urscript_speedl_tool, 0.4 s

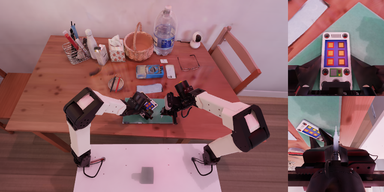R 112 811 383, -62 79 -1, 0 -1 -100, 11. L 33 904 458, 46 78 43, 69 0 -73, 61. Camera 923, 2 86 51, 100 -2 0

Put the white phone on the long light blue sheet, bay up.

speedl(in_tool([0.000, 0.000, 0.000, 0.00, 0.00, 0.00]), a=5) # right
rq_move(255) # right
speedl(in_tool([0.015, 0.000, -0.017, 0.00, -0.01, 0.00]), a=5) # left
rq_move(120) # left
